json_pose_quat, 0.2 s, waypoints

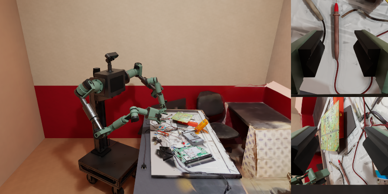R 700 -98 160, 44 79 -43, -1 -48 -88, 50. L 597 107 112, 20 18 -96, 70 -71 1, 34. Base. Head 0 40. Camera 1278 -1437 874, -47 81 -34, 87 50 0
{"right": {"position": [0.700, -0.098, 0.160], "rotation": [0.497, -0.837, 0.122, -0.193], "gripper": 0.050}, "left": {"position": [0.597, 0.107, 0.112], "rotation": [0.046, -0.917, -0.376, -0.127], "gripper": 0.034}, "base": [0.000, 0.000, 0.000], "head": [0.000, 0.697]}

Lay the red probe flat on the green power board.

{"right": {"rotation": [0.496, -0.837, 0.121, -0.193], "gripper": 0.052}, "left": {"position": [0.598, 0.108, 0.099], "rotation": [0.046, -0.918, -0.372, -0.125]}}
